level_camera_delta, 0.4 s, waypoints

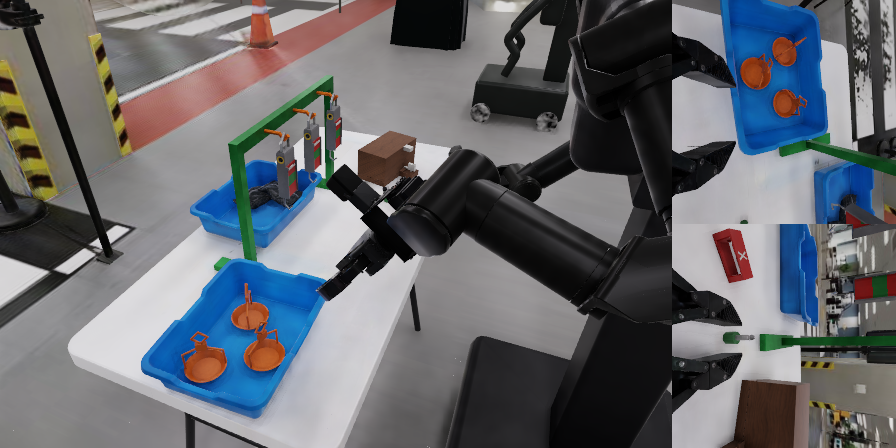R 174 692 1163, -89 26 37, 39 1 92, 35. L -8 559 635, -53 80 29, 47 -1 88, 66. Camera 721, 0 57 83, 100 0 0

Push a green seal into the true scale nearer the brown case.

R480510507500500500501 L500500500500500500501
